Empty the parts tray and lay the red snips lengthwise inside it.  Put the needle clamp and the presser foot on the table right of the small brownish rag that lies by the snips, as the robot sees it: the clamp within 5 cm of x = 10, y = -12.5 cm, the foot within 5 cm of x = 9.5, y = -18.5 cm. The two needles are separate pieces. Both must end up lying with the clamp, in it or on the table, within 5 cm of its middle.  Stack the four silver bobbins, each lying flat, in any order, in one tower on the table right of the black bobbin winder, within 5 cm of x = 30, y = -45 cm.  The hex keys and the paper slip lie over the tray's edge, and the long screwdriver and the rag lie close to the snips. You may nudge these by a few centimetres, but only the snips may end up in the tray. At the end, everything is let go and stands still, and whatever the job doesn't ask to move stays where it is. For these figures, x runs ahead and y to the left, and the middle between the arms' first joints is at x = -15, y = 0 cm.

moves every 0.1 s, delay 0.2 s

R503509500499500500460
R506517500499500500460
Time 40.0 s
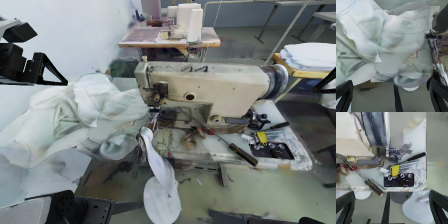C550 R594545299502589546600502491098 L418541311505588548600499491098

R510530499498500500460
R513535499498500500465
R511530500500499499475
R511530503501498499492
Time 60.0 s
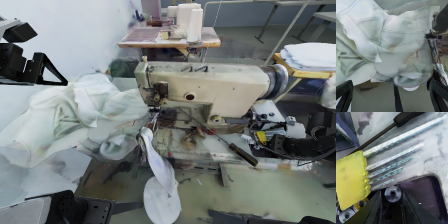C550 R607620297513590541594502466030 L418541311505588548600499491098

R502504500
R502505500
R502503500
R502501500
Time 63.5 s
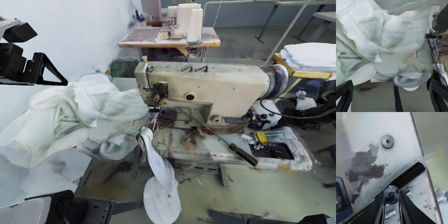C550 R624610319516590540593500463021 L418541311505588548600499491098

R513501523
R510500519500501501500
R506499511
R503500510
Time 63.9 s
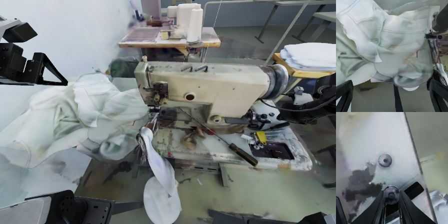C550 R628611327516590540593500463021 L418541311505588548600499491098

R502500509
R502501511
R502501511
R503501511
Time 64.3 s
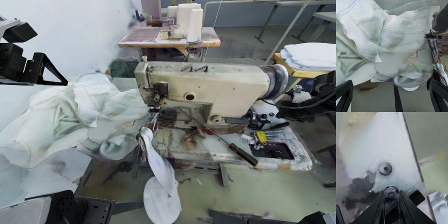C550 R628611329515590540593501462021 L418541311505588548600499491098

R503501511
R503500509
R502499506
R502499504
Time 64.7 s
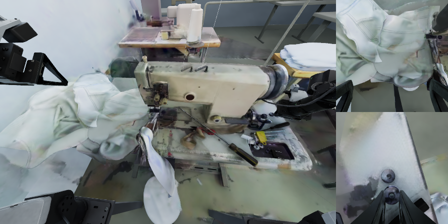C550 R628612332515590540593501462021 L418541311505588548600499491098

R502498503
R502498503
R502499502
R502499502
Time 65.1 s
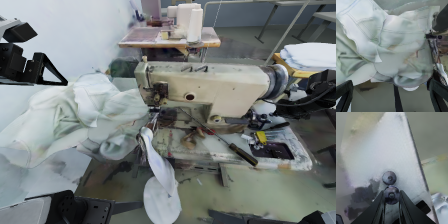C550 R628612333515590540593501462021 L418541311505588548600499491098

hold
hold
hold
hold
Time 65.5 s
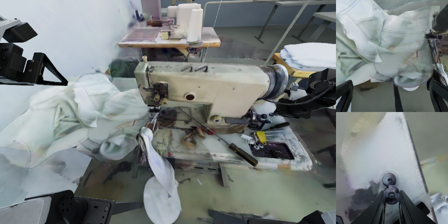C550 R629612333515591540593501462021 L418541311505588548600499491098

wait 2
R502501505
R502502508
R502502509
R500503507
